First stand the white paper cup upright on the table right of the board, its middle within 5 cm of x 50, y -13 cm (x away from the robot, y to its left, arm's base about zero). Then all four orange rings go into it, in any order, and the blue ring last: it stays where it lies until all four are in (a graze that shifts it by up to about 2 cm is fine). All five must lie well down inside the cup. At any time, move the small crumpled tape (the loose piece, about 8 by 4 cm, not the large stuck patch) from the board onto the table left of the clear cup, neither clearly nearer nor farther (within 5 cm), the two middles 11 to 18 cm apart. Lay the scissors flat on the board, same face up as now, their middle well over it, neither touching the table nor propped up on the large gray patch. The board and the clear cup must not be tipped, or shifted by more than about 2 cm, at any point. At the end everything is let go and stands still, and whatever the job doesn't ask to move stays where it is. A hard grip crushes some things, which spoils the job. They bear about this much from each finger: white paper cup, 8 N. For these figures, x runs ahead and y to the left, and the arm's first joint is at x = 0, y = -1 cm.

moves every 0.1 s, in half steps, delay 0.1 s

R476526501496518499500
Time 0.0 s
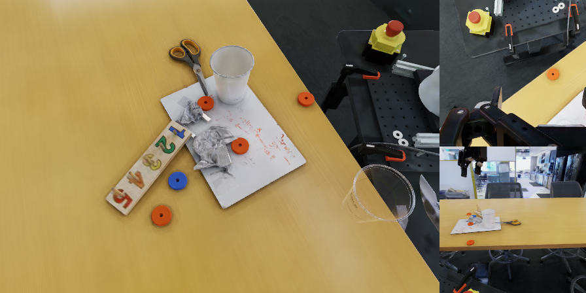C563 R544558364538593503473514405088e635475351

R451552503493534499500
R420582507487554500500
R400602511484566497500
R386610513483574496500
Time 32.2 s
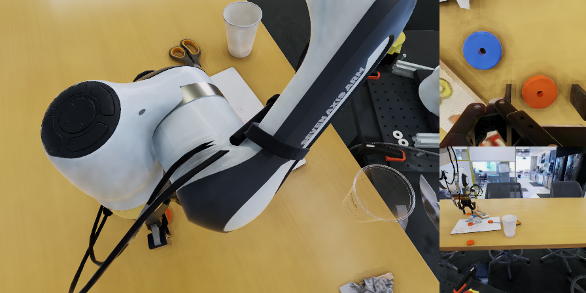C563 R468639282500600501529500404067e562518332

R504496501498500499460
R504496501498500499460
R504496501498500499460
R504496501498500499460
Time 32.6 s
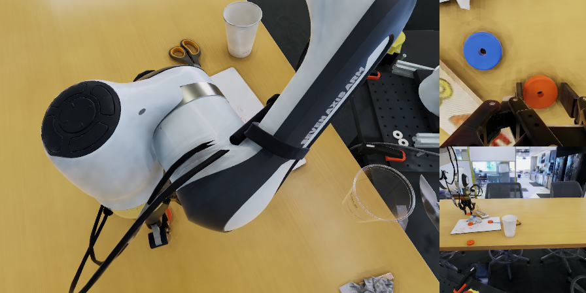C563 R468639282501600500529500404038e562518332

R503498503500500500463
R502466501500502500463
R501434498500500500463
R511394522500504500490
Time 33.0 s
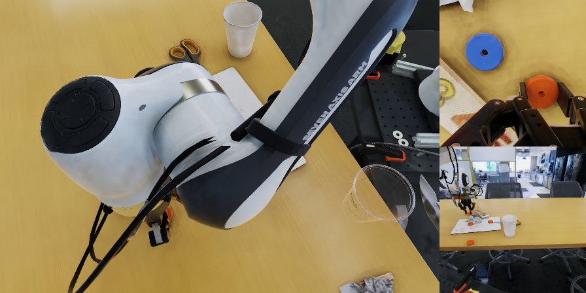C563 R468636283501600501529500404038e564515333

R519368546498506499490
R538388593498514499490
R553416628498520499490
R568450651498524499490
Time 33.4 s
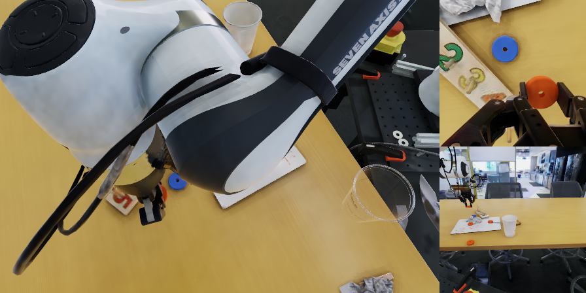C563 R470620290501600500525500403038e569506337

R573468658500526500490
R571474656497526503490
R566474653498528506490
R563470650498528506490
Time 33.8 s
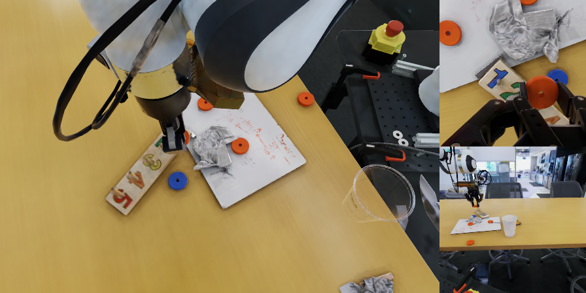C563 R479615315503600501512501401038e579494346

R560466650498528506490
R557464648498528506490
R555464648498526509490
R552464648498526509490
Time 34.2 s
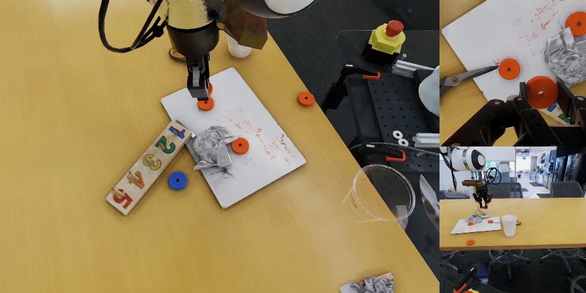C563 R490611339504600501498501400038e590486352

R550466647498526509490
R547466647498528509490
R543464646498528509490
R541464645498526509490
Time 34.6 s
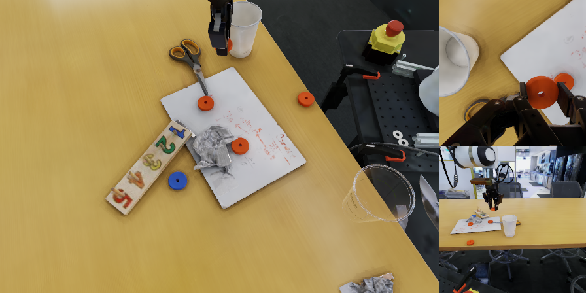C563 R499607364504600501484501401038e600481356

R540464647498526509490
R532484622499522507490
R523504599499518507490
R506536556499510507490
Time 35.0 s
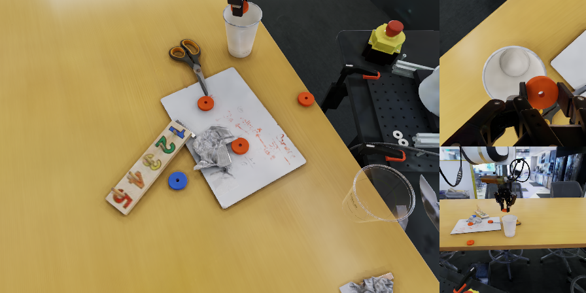C563 R508603386503600500471501404038e606479359

R490560525499504507490
R479570506499502507490
R473572501
R469568503
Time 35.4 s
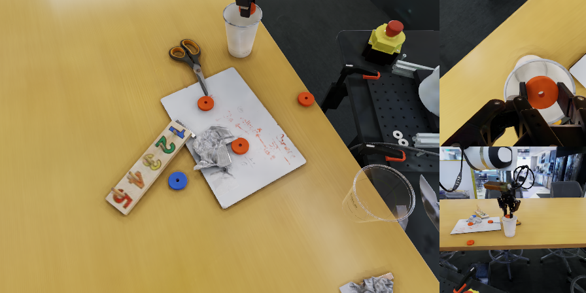C563 R512612391503600500469501405038e605480360

R469562503
R471544504
R473526504
R473512504501502506490
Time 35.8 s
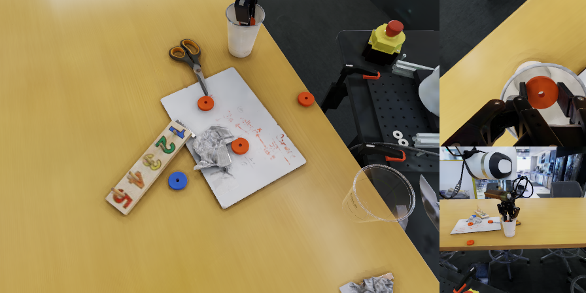C563 R513619390503600499469500405038e601481362

R471504504501502506490
R469502506501502506490
R469502506501502506490
R469502506501502506490
R472502506
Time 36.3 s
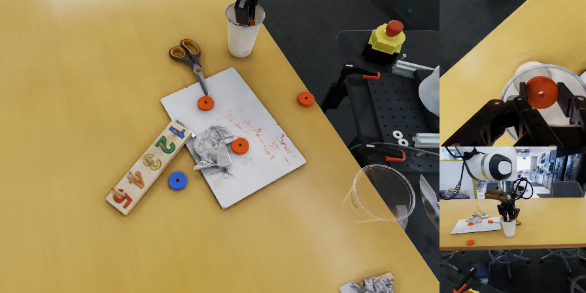C563 R512619390503600499469500405038e600482362

R476504504
R485504503
R490504502
R496502502
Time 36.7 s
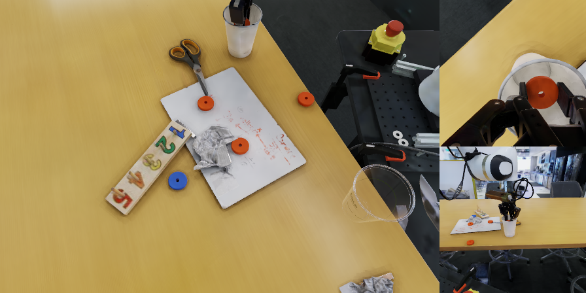C563 R509620391501600499468500405038e599482362

hold
hold
R503498500
R504498498
R504498498
R504498498
R504498498
R504498498
R504498498
R504498498
R504498498
R504498498
R504498498
R503498500
R503498500
R503496500
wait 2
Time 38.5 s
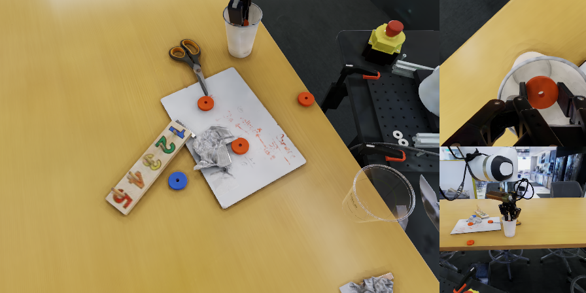C563 R509620391501600499468500405038e598483362

hold
hold
hold
hold
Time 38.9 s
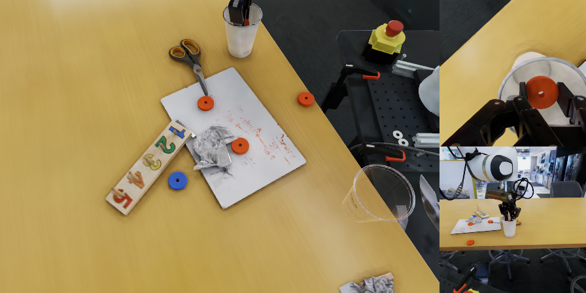C563 R509620391501600500468500405038e598482362

hold
R500500500500500500514
R500500500500500500507
R500468500500498500507
R499436502500496500500
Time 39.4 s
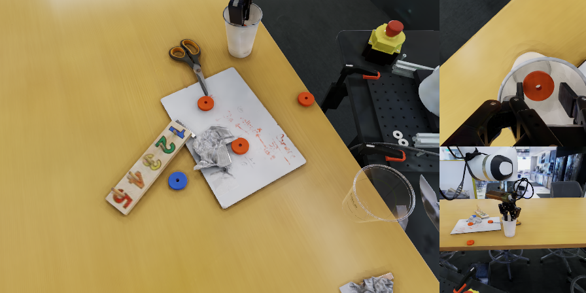C563 R509619391501600500468500405044e599482362

R510394490500492500500
R519364480500488500500
R550408445500486500500
R579462413500484500500
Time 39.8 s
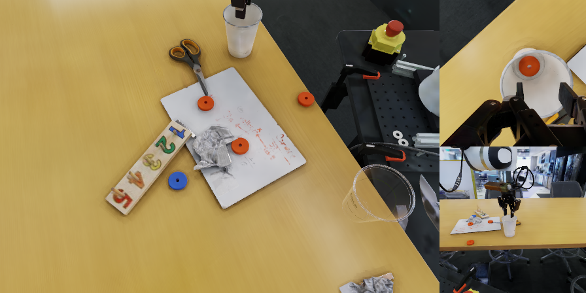C563 R510607390500600500469500405044e607479359

R607522388500482497518
R620554379500484497518
R616562380500486500515
R613558384500488503506
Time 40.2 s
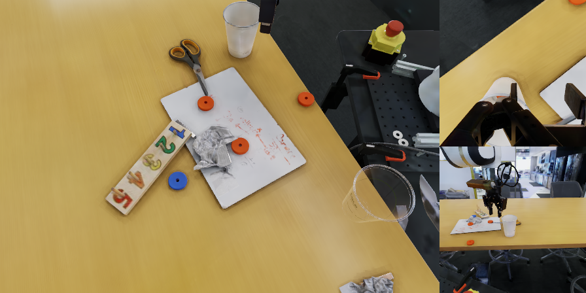C563 R524608374502600499477500403060e619476354

R608554387500488503500
R607552388502490504500
R582566415502492504500
R558582442501494506500
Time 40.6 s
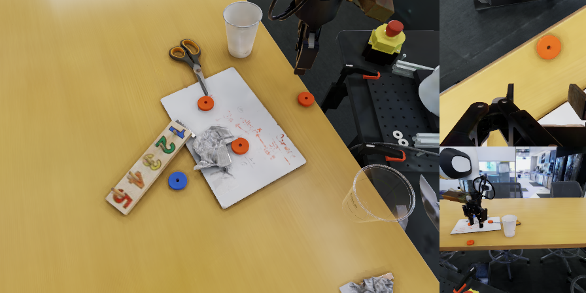C563 R542619354502600500484500401063e626475350

R530586470
R510590488
R499582492
R496574492
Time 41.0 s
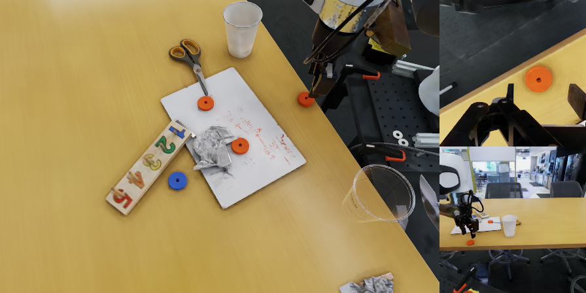C563 R548628351500600500485500401063e622475350

R494560495
R493548496
R490532500
R487520500
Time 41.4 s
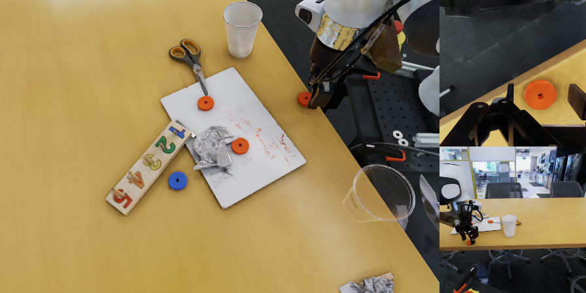C563 R549636350501600499484499401063e613477351

R484512500
R484508500
R483508502
R486508501
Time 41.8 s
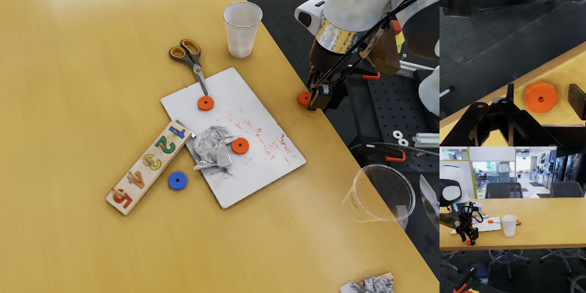C563 R549637350500600500485500401063e610477352

R490508500
R494506498
R498502496
hold
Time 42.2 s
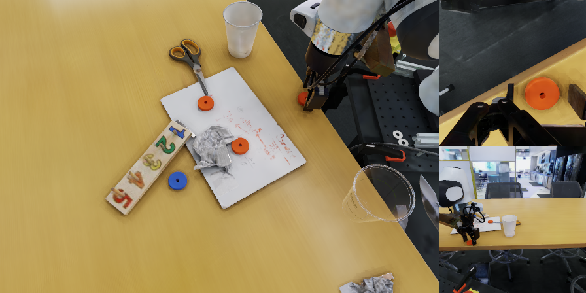C563 R547638350501600499485499401063e608478352

hold
R502496501
R502496501
R502496501
R502496501
R502496501
R502496501
R502496501
R502496501
R503496503
R503498503
R503498503
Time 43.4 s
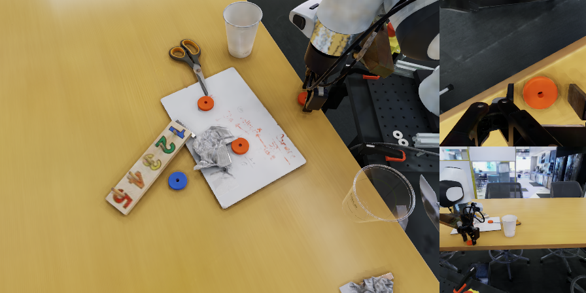C563 R547638350500600499485499401063e608478352

R504500501
R504500501
R504500501
hold
hold
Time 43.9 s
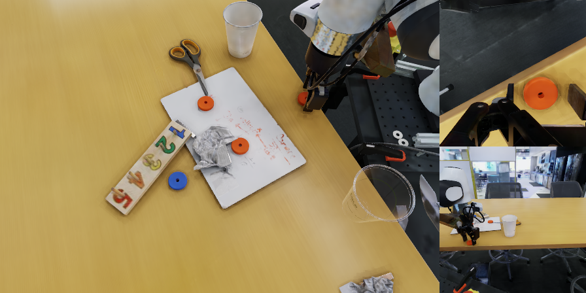C563 R547638350500600499485500401063e608478352

hold
hold
R500502500500500500460
R500504500500500500460
R500504500500500500460
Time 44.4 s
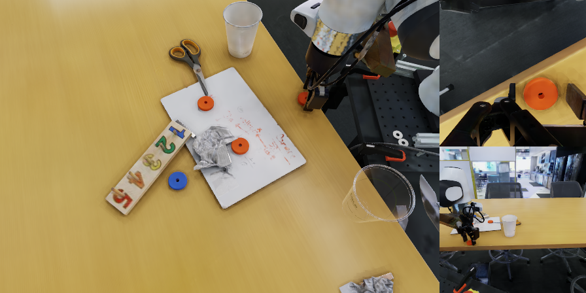C563 R547638350500600499485500401055e608478352

R500504500500500500460
R500504500500500500460
R500504500500500500464
R497468500500500500464
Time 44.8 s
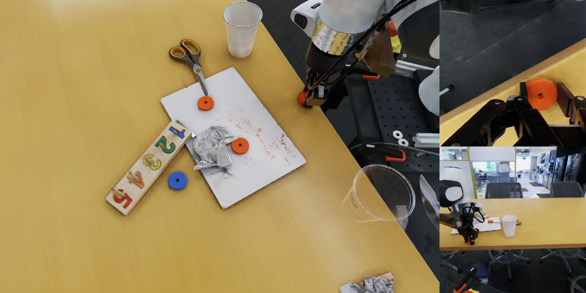C563 R547638350500600499485500401037e609478352

R496432502500500500464
R475388524501502498490
R455354543500504500490
R425352573499506502490
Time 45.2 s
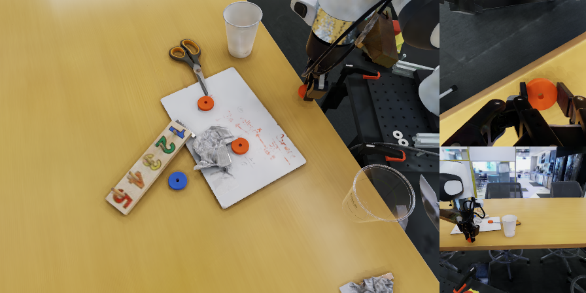C563 R546631352501600500483500401037e616476351

R407366595499510502490
R396394608497512500490
R388418615497510497490
R380440619497510495490
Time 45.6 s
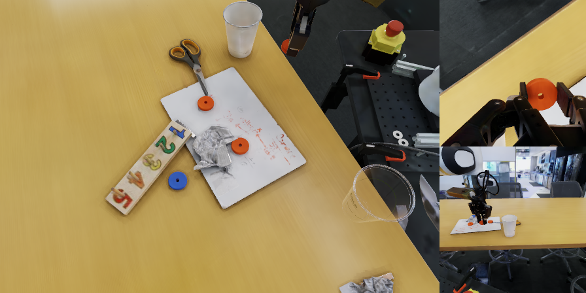C563 R533610367498600501475500403037e628475351

R373456621498510493490
R378484612498508490490
R385506600498504490490
R416548565496500492490
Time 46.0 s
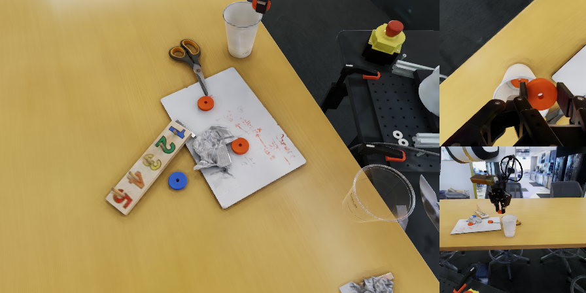C563 R517601385497600501467500405037e619476355

R442578536496496492490
R466590511496494492490
R474588500498494496490
R478578498498494499490
